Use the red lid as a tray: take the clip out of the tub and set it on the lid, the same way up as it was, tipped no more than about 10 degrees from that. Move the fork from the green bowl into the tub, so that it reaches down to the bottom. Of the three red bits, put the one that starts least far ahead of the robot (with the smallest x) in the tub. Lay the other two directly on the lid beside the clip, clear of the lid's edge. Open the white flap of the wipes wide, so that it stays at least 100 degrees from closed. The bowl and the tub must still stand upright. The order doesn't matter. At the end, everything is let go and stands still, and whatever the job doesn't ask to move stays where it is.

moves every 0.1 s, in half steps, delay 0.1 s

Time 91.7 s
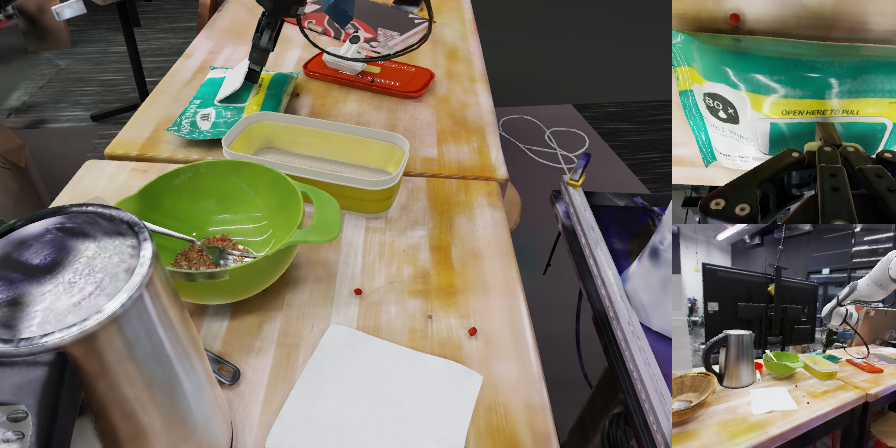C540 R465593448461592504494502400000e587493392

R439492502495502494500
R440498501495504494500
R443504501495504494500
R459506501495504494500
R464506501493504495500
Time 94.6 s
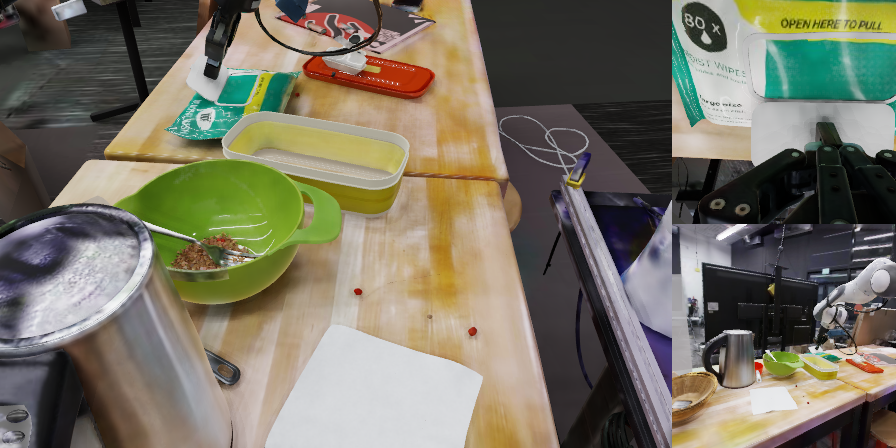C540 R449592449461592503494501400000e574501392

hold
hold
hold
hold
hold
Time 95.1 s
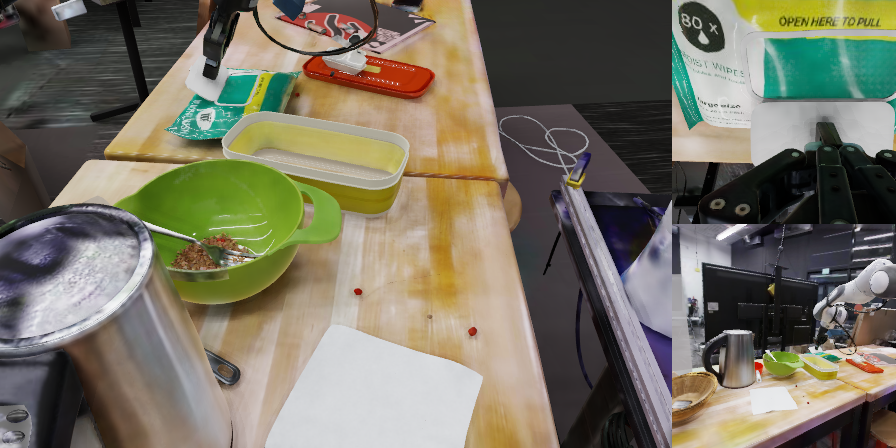C540 R448592449462593502493499400000e574501393

hold
hold
hold
R502482496
R502464490500500497500
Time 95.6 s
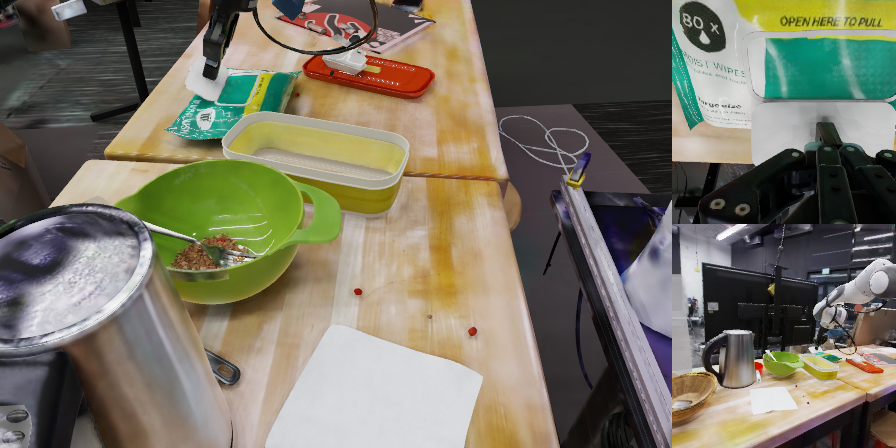C540 R448592449463593502493500400000e574501393

R505456462499500493527
R510450434498500488527
R511458433499500490523
R514466417498500491515
R517474412498500491506
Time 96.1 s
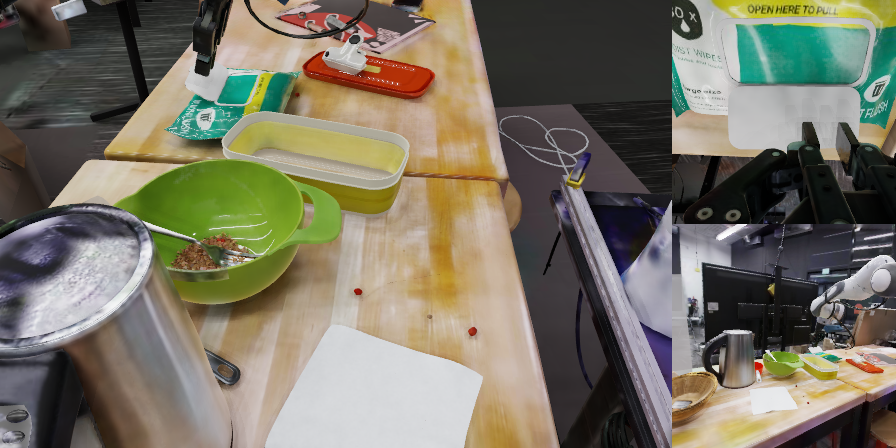C540 R448586442468595502493500400024e575500391

R522478405498500491500
R524480398498500491500
R526482394498498491500
R529484392498498494500
R529490420
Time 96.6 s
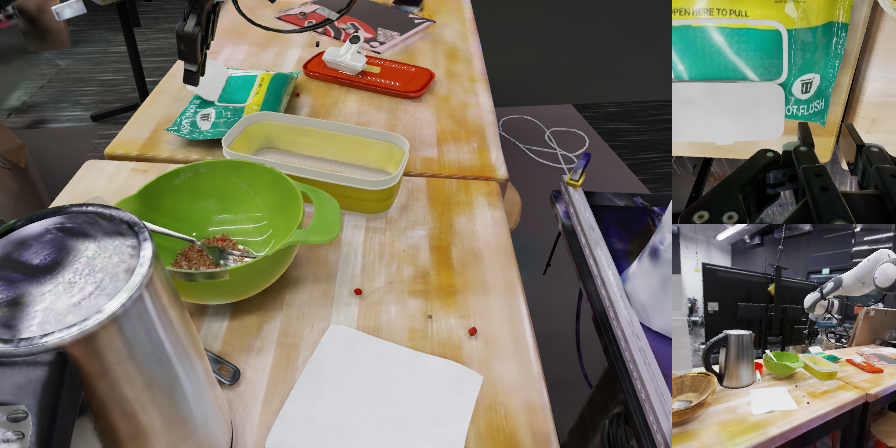C540 R448583428473596503493501400027e577498387

R531492419498500494500
R536492415498500491500
R535492402497500490500
R529492420496498493500
R528492416496498493500
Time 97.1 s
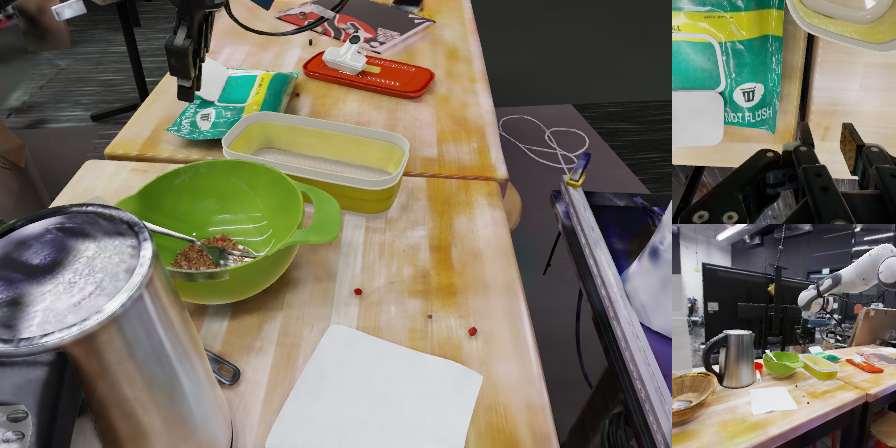C540 R450582411479598503493501400027e579497384

R528490416496498493500
R529488405498498491500
R524488423498498494500
R521488419498498494500
R521488417499500493500
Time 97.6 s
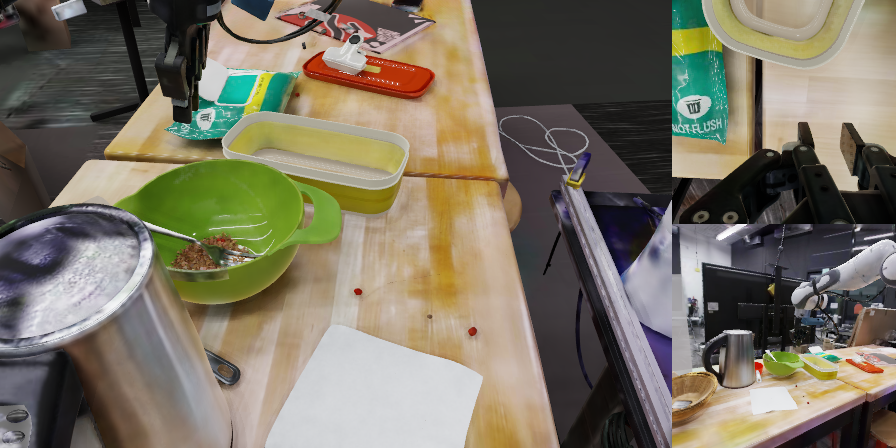C540 R452581397484599502494501400027e581496381

R522486408498500491500
R518486425498498494500
R517488421498498494500
R518490419499498493500
R519492408499498493500
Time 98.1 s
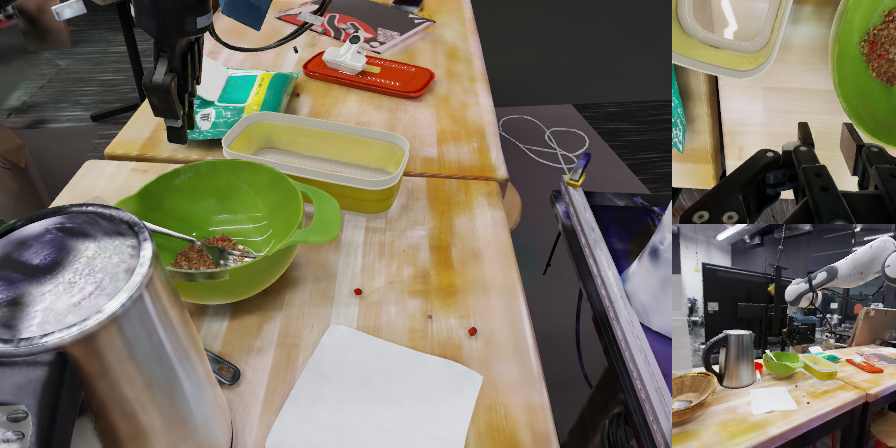C540 R454580383488599501494500400027e581496379

R515492425
R512498427499498493500
R511502436499500493500
R509504440499500493500
R505506444499498493500
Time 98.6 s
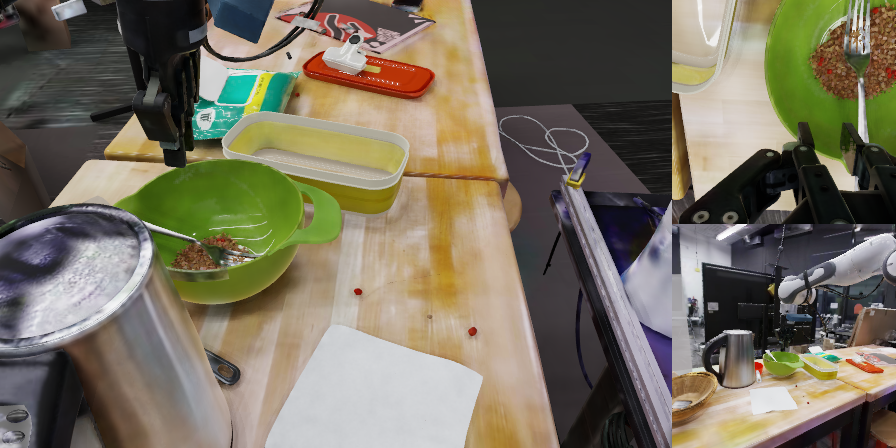C540 R457579370492600500494500400027e581496376

R501506452
R499512462500498494500
R500514469499498493500
R500516472499498493500
R500516472499498493500
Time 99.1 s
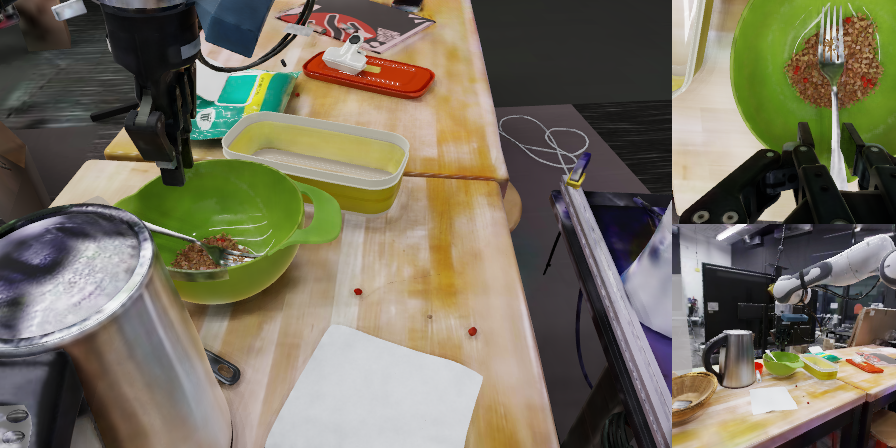C540 R458579364496600500494500400027e580497374

R498516470498500494500
R500516469498500494500
R501514470
R499510474
R499506477
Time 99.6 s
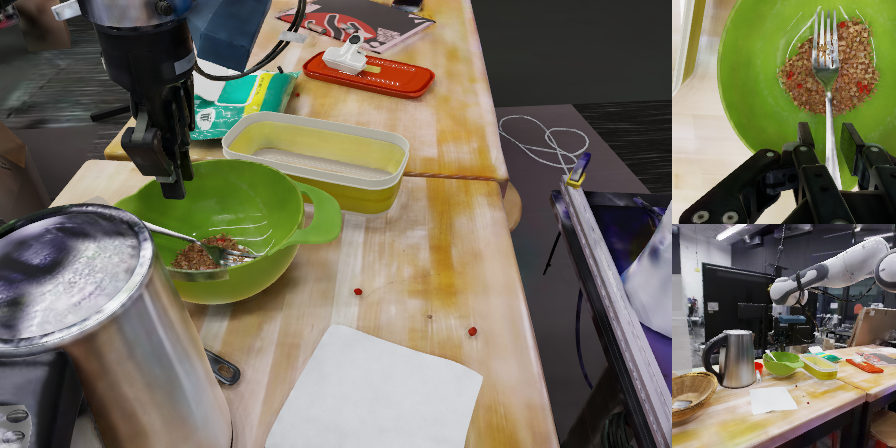C540 R458582362499600501494501400027e577499373

R502502480
R502502480
R502502480
R502502480
R503502482
R503502482
R503504482
R503504482
R503502482
R503502482
R503502482
R495520478496492498500
R487538475496488498500
R485558476496488498500
R483566480494488500500
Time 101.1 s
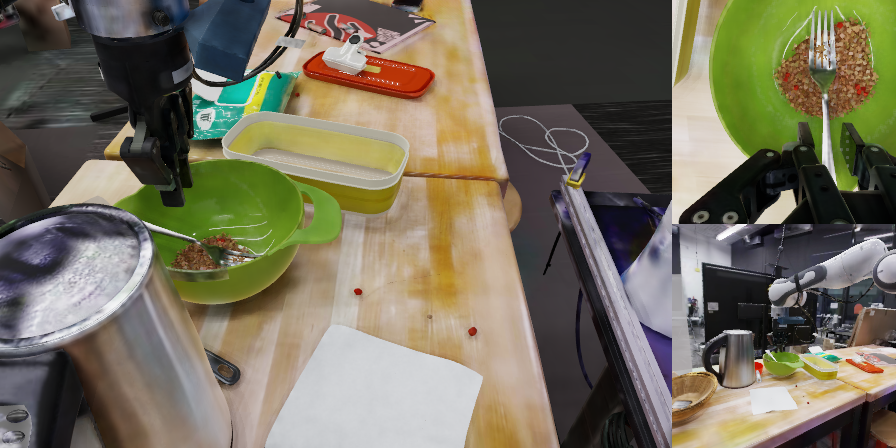C540 R458585360501600502495502400027e576500372

R482558481494492502500
R481550484494492505500
R487542485494494505500
R490530485494494505500
R494528487491494505500
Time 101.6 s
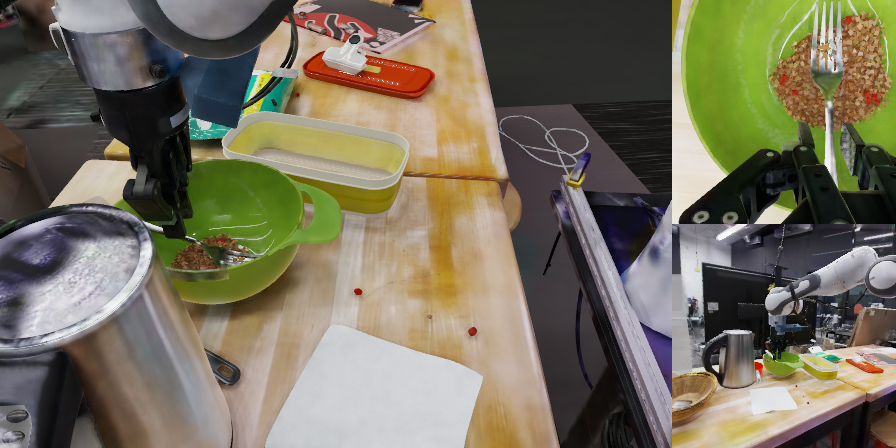C540 R456594360503600503497503400027e572503371

R494526487491494505500
R497522487491494505500
R498524488491494505500
R498524488492494506500
R498522488492494506500
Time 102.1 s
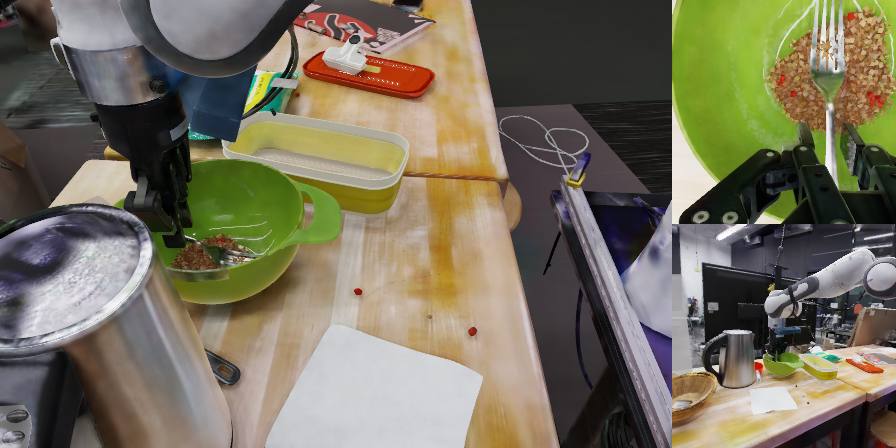C540 R456596359503600503497503400027e571504371

R498518488493494504500
R498514488493494504500
R498510488493494504473
R498510488491494505473
R498508488491494505477
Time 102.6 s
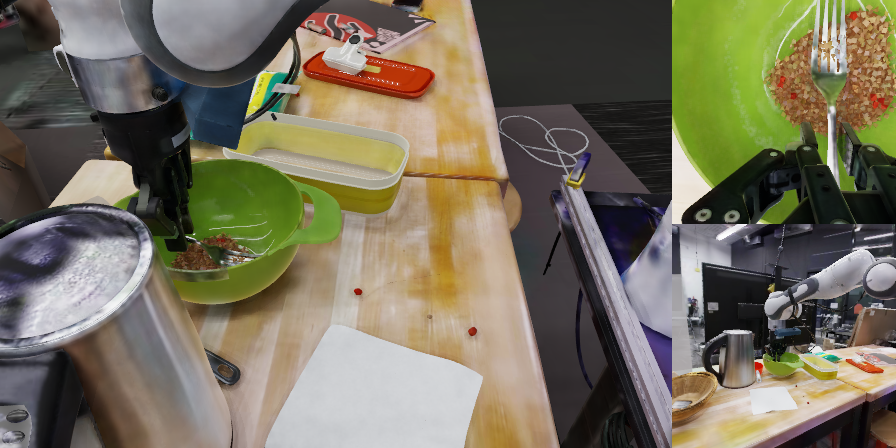C540 R456598359503600503498503400018e571504370

R498508488492496506486
R497508490494496505492
R497508490494496505493
R498508488494496505493
R498508488494496505493
R498508488494496505493
R498508488494496505493
R498508488494496505493
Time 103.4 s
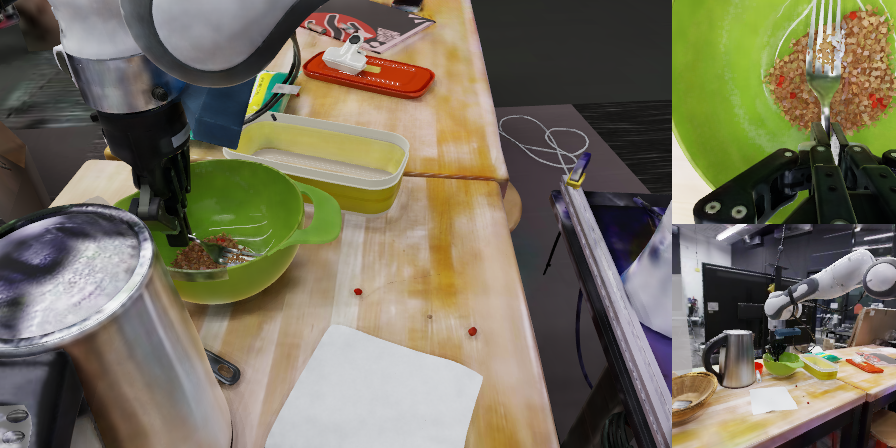C540 R456598359502600503498503400008e571504370

R499504490493496504493
R502498493494496502493
R505498496
R506498498
R506498498
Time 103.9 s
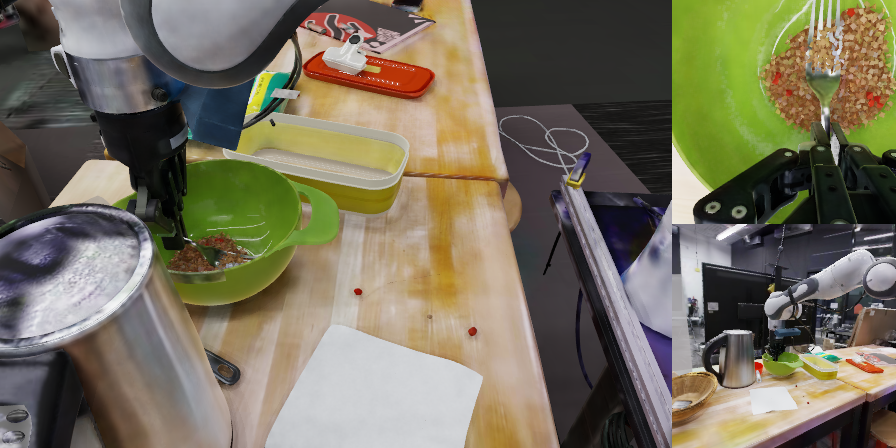C540 R455598358501600501499501400008e571504370

R507498499
R506498500
R506498500
R506498500
R506498500
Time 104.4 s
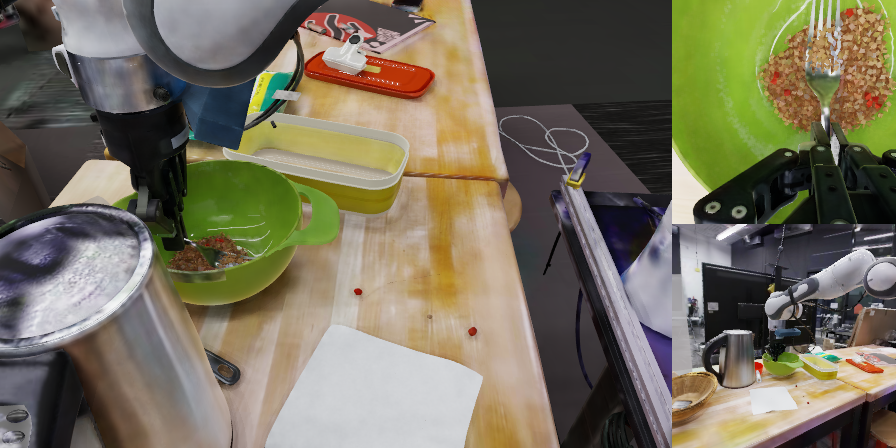C540 R455598358500600500500500400008e571504371

R506498500
R506498500
R504498502
R504498502
R503498503
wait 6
R501480502
R500460503
R504428505500504497493
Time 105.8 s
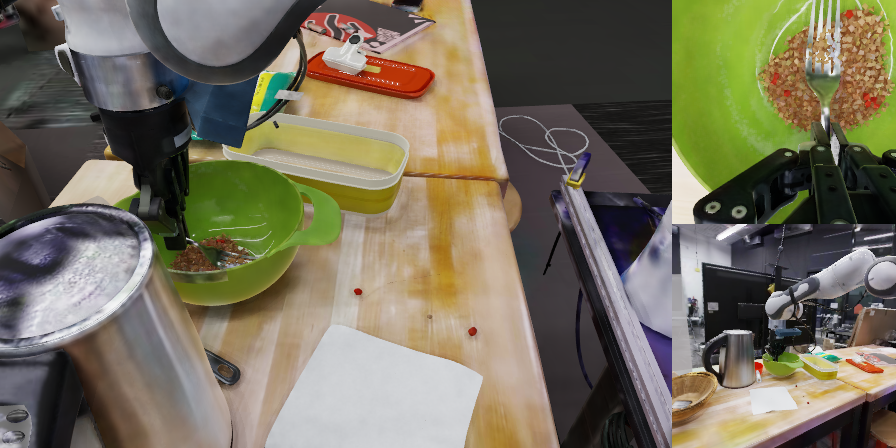C540 R455598358500600499500499400008e572503371

R506402508500506494493
R523380528500514487493
R533368545500522484493
R544394562499524483493
R550422568500524484493
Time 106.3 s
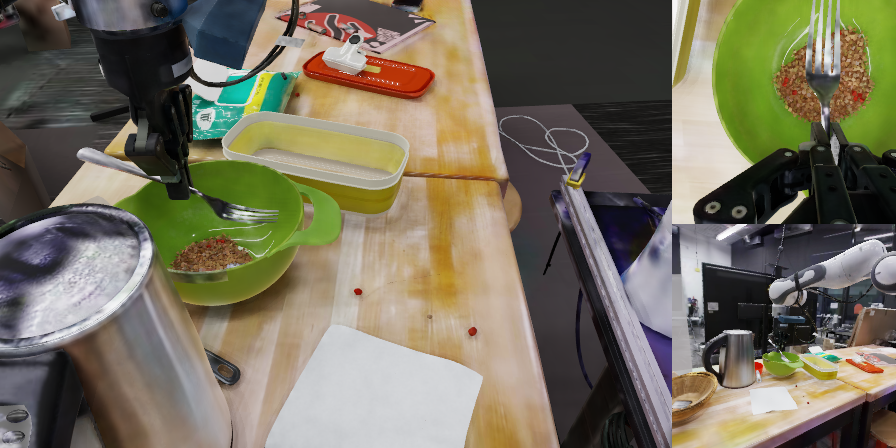C540 R458583360503600498497498400008e575500373

R555448569500522484493
R542472546500518487493
R547486547500516487493
R555496550501516489493
R564498561501518489493
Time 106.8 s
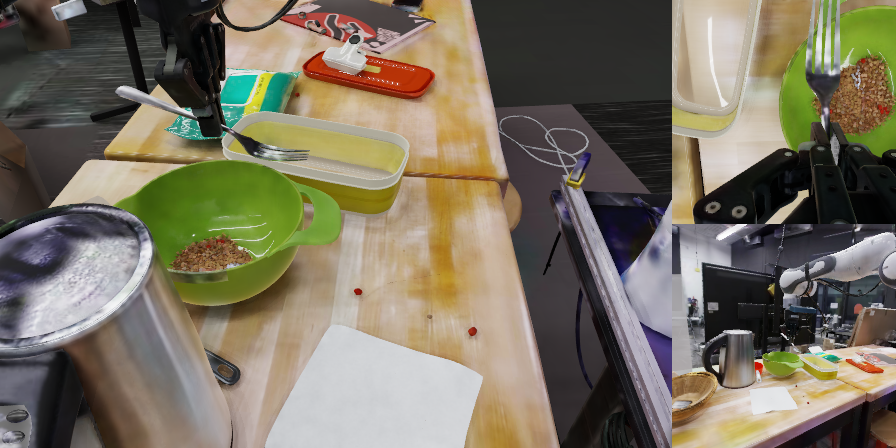C540 R466572373510599496488497401008e580497377

R554496549501516492493
R559496552501514492493
R563498556502512490493
R570502567502512490493
R556500554504510492493
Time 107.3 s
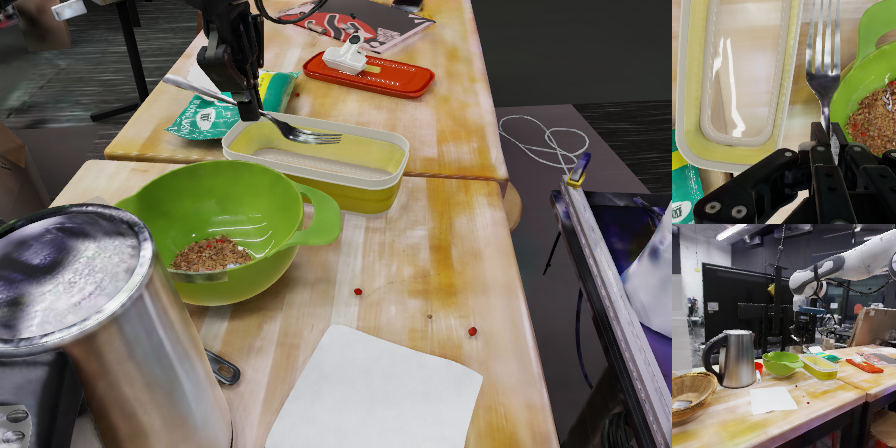C540 R476574384514599494480496402008e586494381

R555502556504510492493
R548504551504508492493
R545506551505506490493
R540506547506506492493
R532502541508504494493
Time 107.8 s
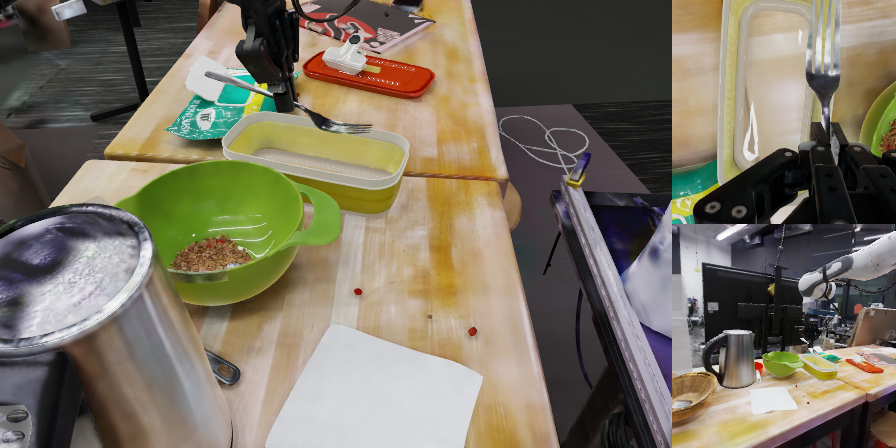C540 R485576393518598491474495404008e590491384

R526502533506504495493
R520502527506504495493
R515504524505506493493
R512506524505506493493
R509506524505506493493
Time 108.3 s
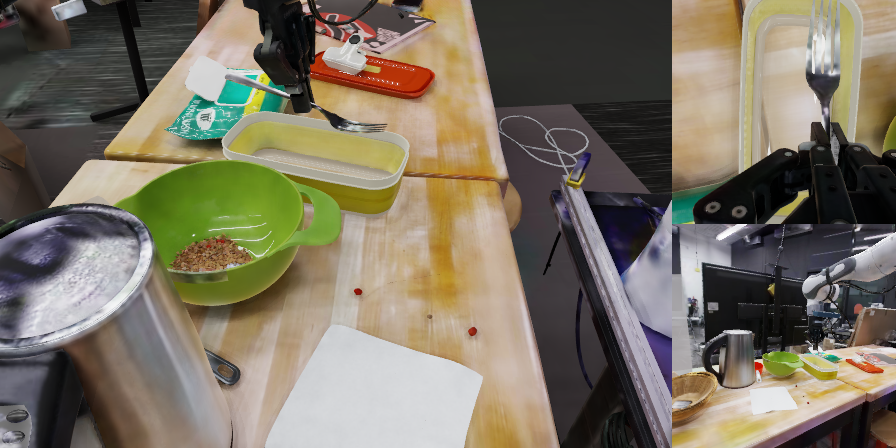C540 R489578396520597490471496404008e592491385

R508506522505506493493
R505504519506506495493
R503500516506506495493
R500498513506506495493
R496494511507504496493
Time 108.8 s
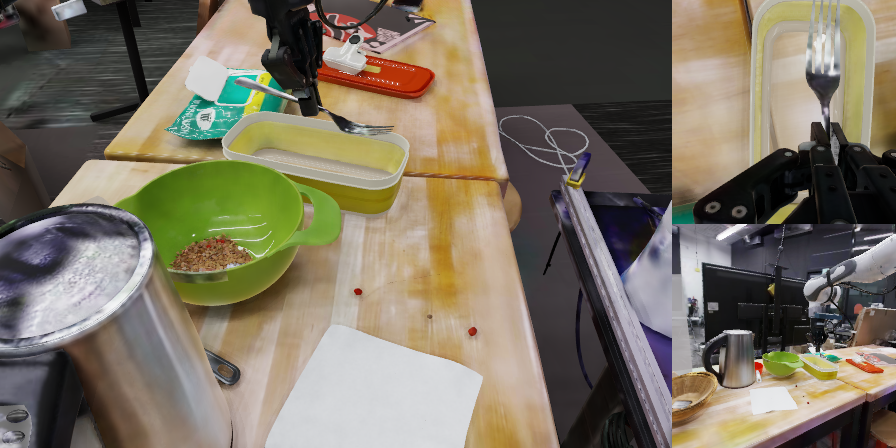C540 R491581398522597489469496405008e592491385

R496494511507504496493
R495494510506504498493
R495494510506504498493
R495494510506504498493
R495492510506504498493
R493492511506504498493
R493492511506504498493
R493492511506504498493
R495492510506504498493
R495492510506504498493
R494512508506504498493
R495530507506502498493
R497554505506502498493
R494574505506502498493
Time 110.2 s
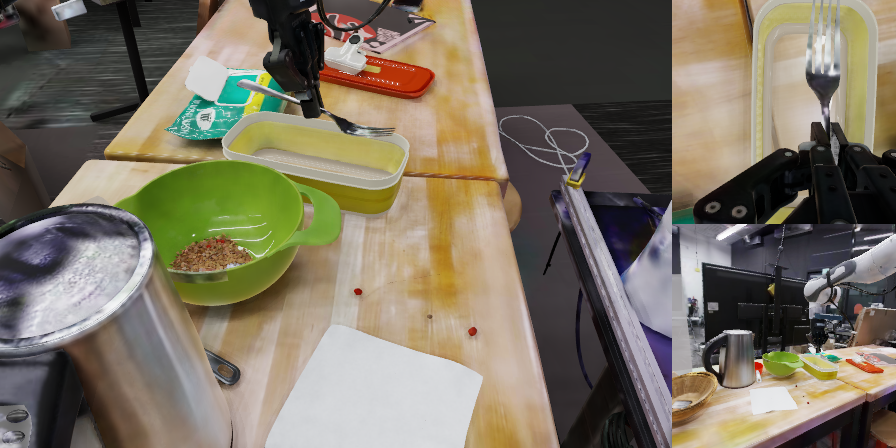C540 R492582399523597489469497405008e592491385

R491582505506502500493
R488578505
R488562502
R487550500
R487540498
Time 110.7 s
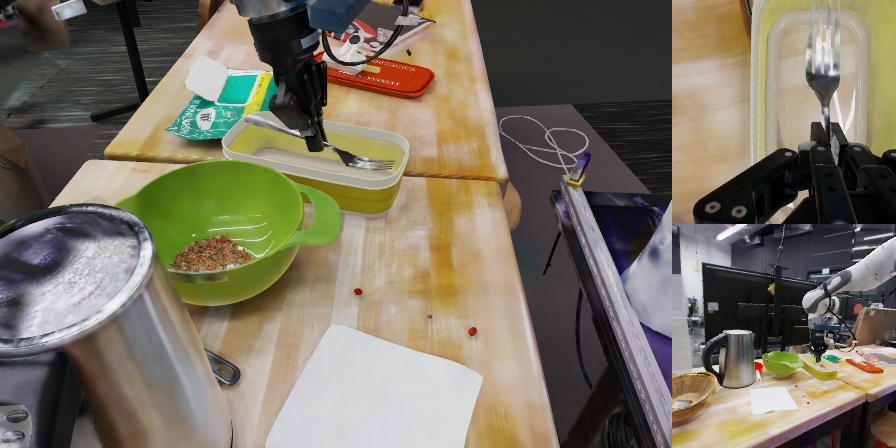C540 R492595399524597491468499405008e589492385

R487534498
R487530498
R486528499
R486526499
R485526497
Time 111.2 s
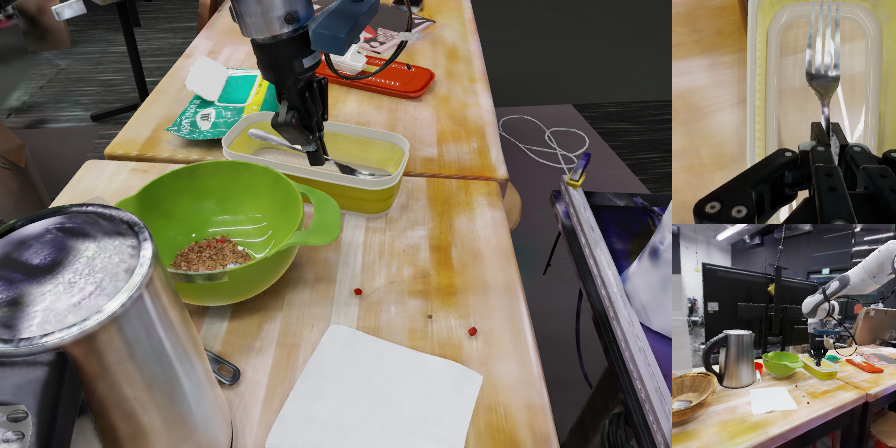C540 R493600400524597491468500405008e587493384

R485526497
R486522496
R486516496
R486510496500500503517
R483508496500500503517
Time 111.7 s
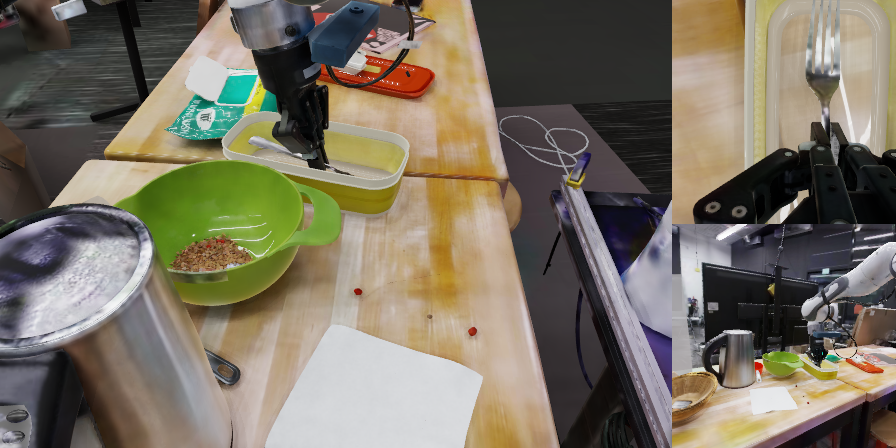C540 R493603400524597492468500405008e586493384

R483506496500500503516
R483506496500500503507
R485506497
R485506497
R485506497
R485506497
R485506497
R486506496
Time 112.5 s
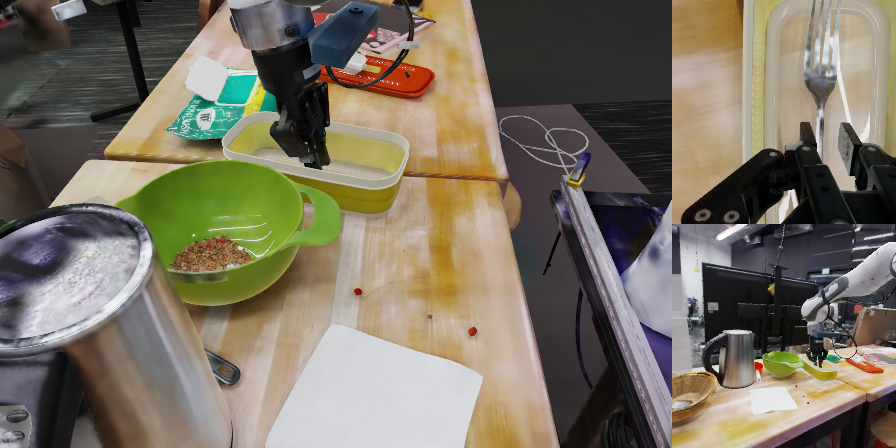C540 R492603400524597492468500405024e586493384

R489506499
R492504499
R493502501
R493500501
R493498501
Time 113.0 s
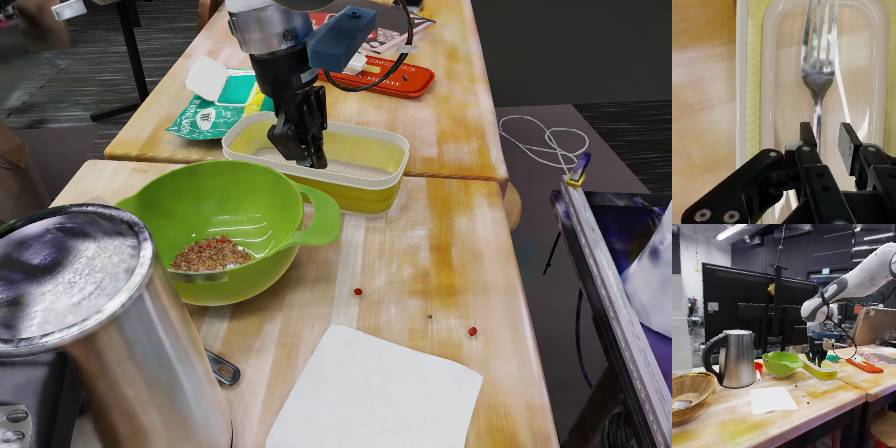C540 R492604399523597492468500405024e586493384

R493498501
R493498501
R494498500
R494498500
R496500501
R496500501
R496500501
R496500501
R496500501
R496480501
R496462501
R502436496498486501500
R514412488497474503500
R531402474497460505500
R545398467498452507500
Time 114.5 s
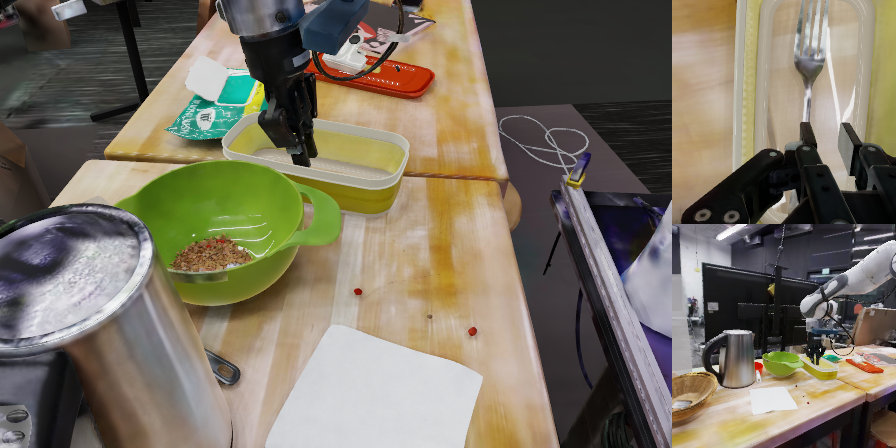C540 R488597398520598492473497404024e587493384

R562412453501448507500
R576430441502446506500
R573456454503458503500
R581478447503462503500
R584490445503462503500
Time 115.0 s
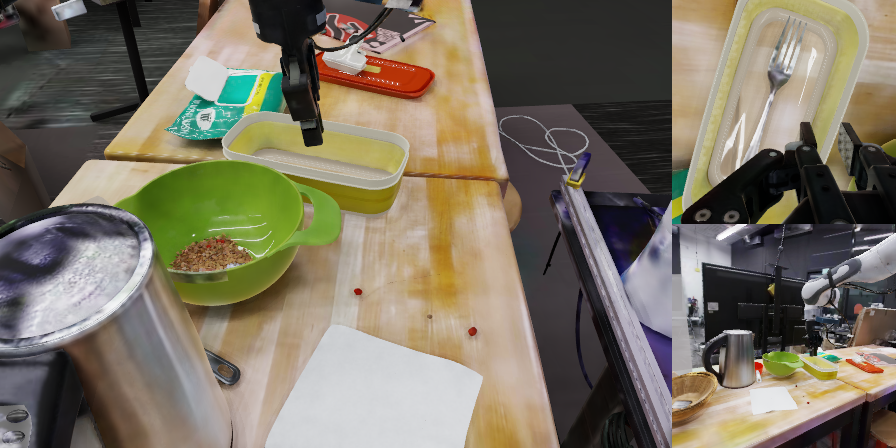C540 R493584388516599495501494400024e599489384

R583498443503462503500
R581504437502462506500
R578510434502464509500
R579514433503464510500
R565512456503472510500
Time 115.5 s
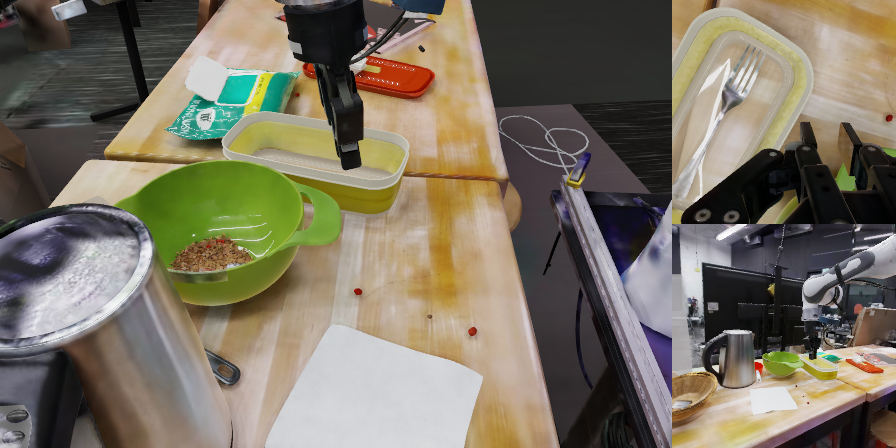C540 R503584375516599496521493402024e608486385

R565512456503472510500
R565514453503468510500
R570516443502464512500
R557512459502472509500
R560512457502474509500
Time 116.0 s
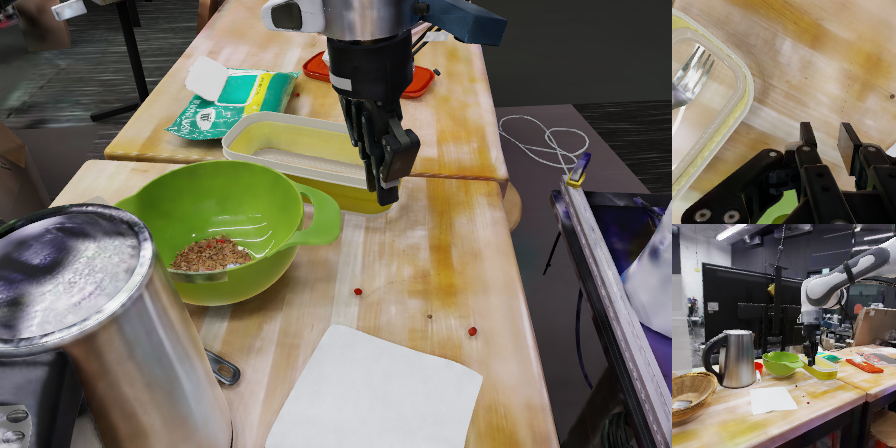C540 R511586362512599498537494407024e617486385

R562514456502476509500
R566516445503474510500
R556514458502480509500
R558514454502478509500
R558516454502478509500
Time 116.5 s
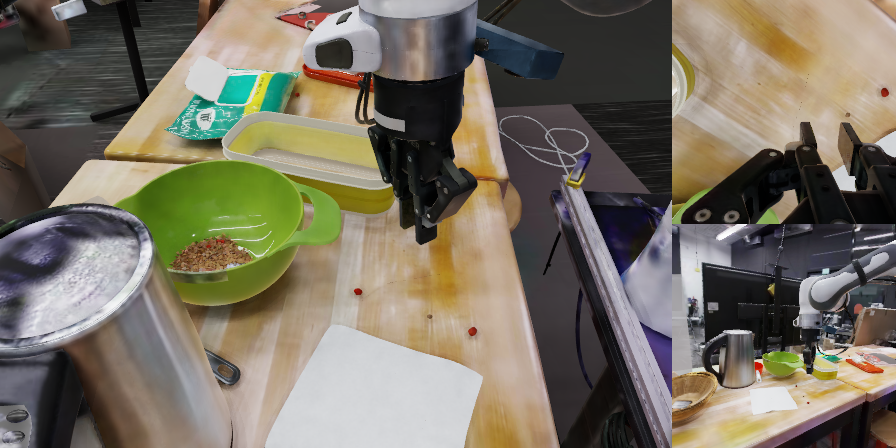C540 R519589351509600499549495413024e622486386

R560516450501476510500
R551512462499480508500
R547512468499480508500
R542510475498480507500
R539512475498480507500
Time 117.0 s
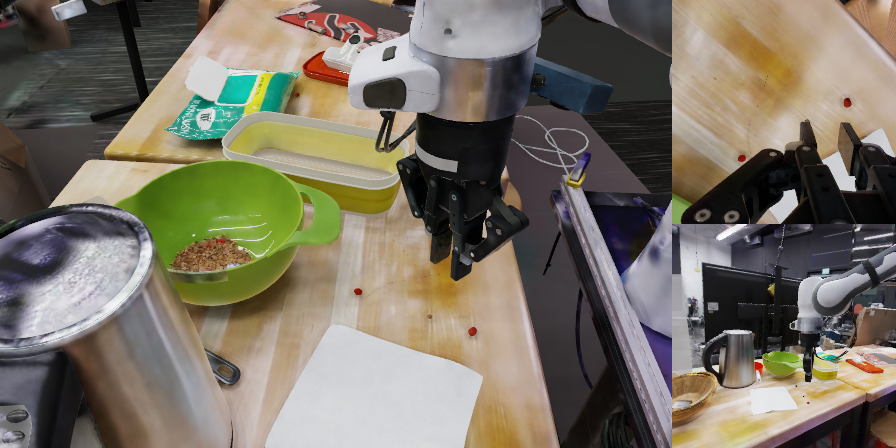C540 R526592342506600501558497419024e626486387

R536510477498480507500
R533508480498482507500
R528506490498488504500
R526506494498486504500
R525508495498482507500
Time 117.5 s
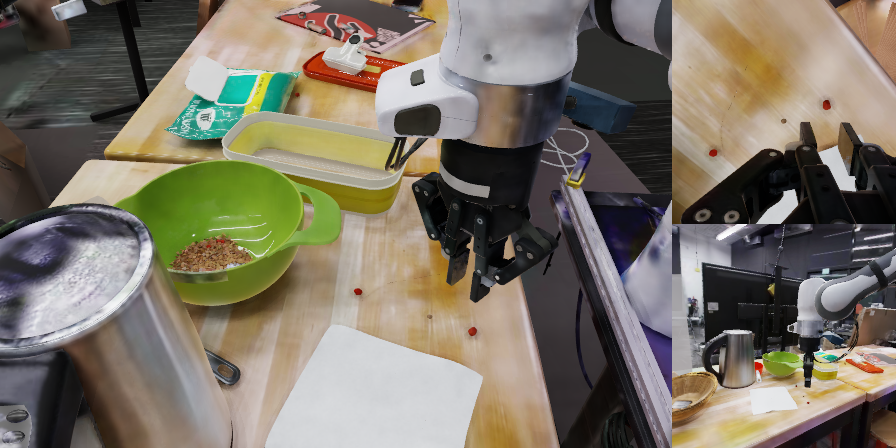C540 R529594337504600501565498424024e628486387

R523510493498478507500
R525510492498476507500
R525508495498478507500
R521504498498484507500
R518500503500490506500
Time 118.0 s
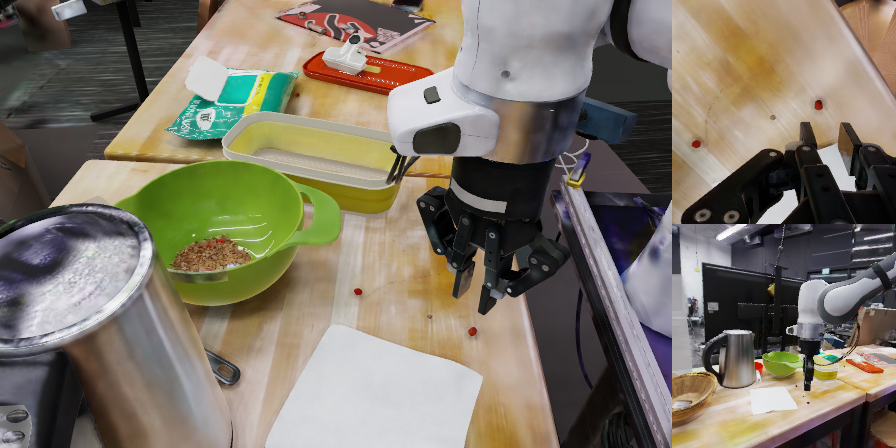C540 R531596335502600500572498431024e628486387

R518498506498492504500
R516498507500494503500
R516498507500494503500
R515498506500494503500
R515498506500494503500
R515498506500494503500
R515498506500494503500
R515498506500496503500
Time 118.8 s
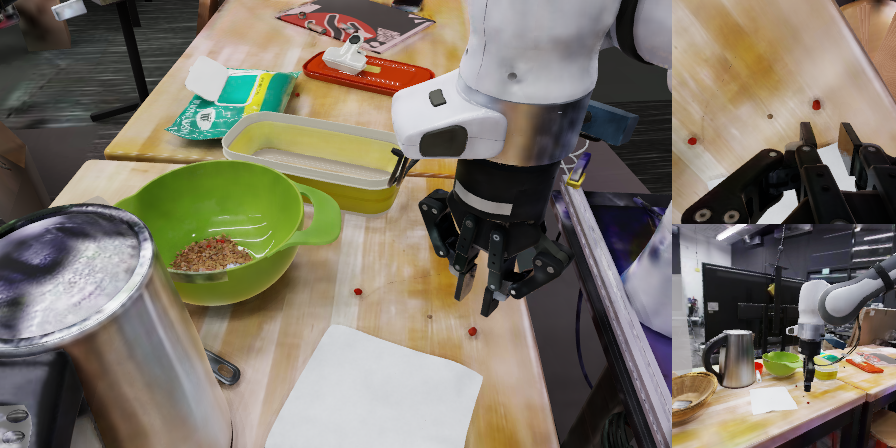C540 R531596335502600500574499432024e629486388

R514498507
R509498508
R506500508
R502500506
R502500506
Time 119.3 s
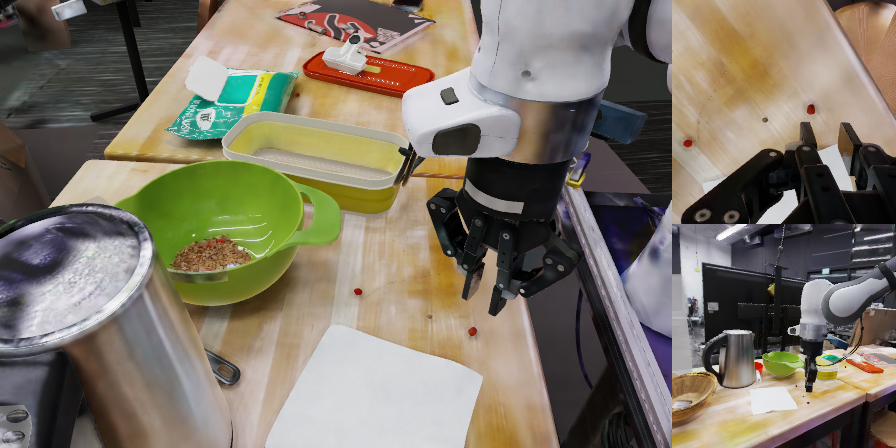C540 R533596335501600500574499433024e630486389

R500500506
R500500506
R498500504
R498500504
R498500504
R500500506
R500500506
R500500506
R498500504
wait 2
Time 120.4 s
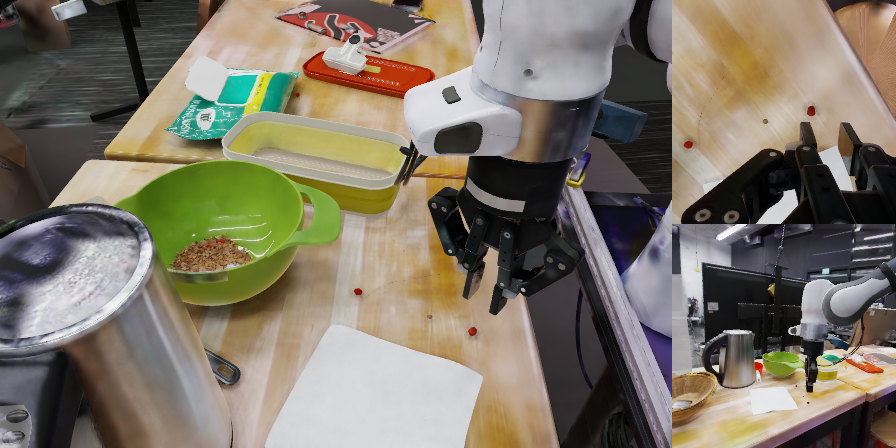C540 R533596335501600499574499433024e631486389

hold
R501514504
R501528504
R502542506
R502548506
R498540504
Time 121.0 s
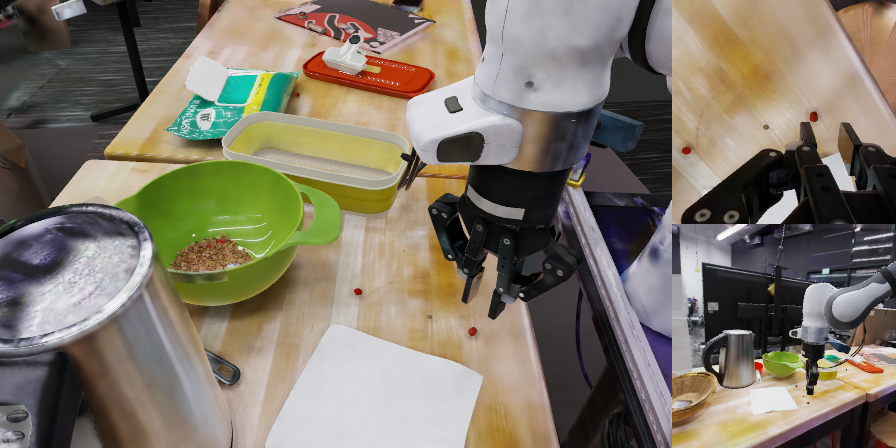C540 R534599336500600499575500433024e631486389

R496538501
R493534501
R493532501
R494526500
R493524498
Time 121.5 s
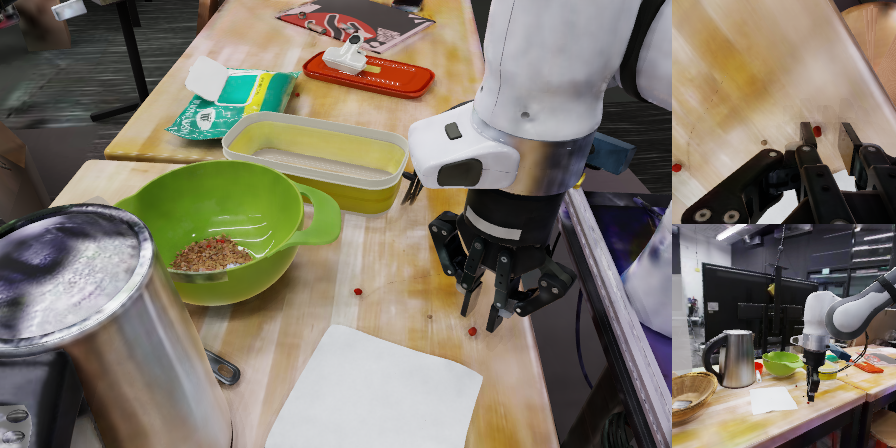C540 R534604337500600499575500433024e629486388

R493524498
R493526498
R493528498
R493522498
R493516498
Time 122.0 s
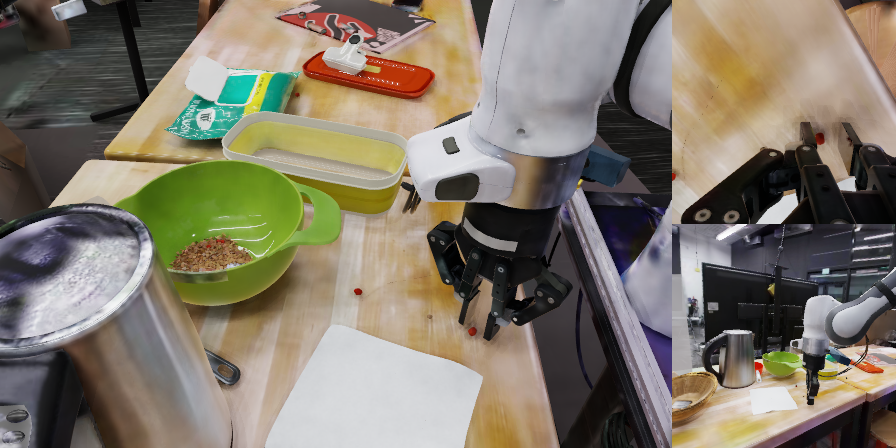C540 R534607337500600499575500433024e627486387

R493512498
R493508498
R494508500
R494508500
R494508500
R494508500
R494508500
R494508500
R493506498
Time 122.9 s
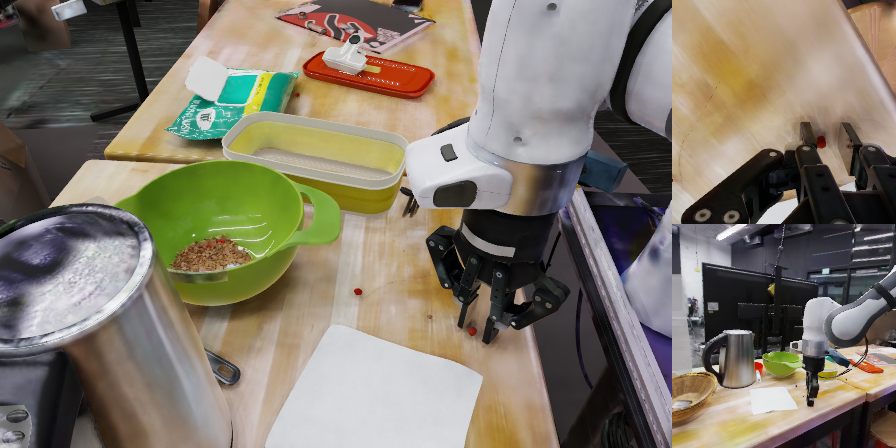C540 R534609337500600499575500434024e626486387

R494502500
R494502500
R494502500
R494502500
R494502500
R494502500
R496502498
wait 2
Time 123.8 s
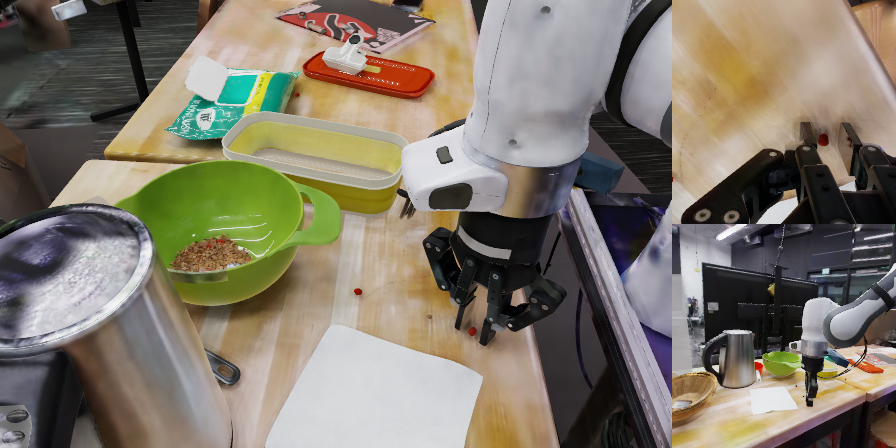C540 R533609336500600500575500433024e625486386

hold
hold
R501502502500500500476
R501502502500500500476
R501502502500500500480
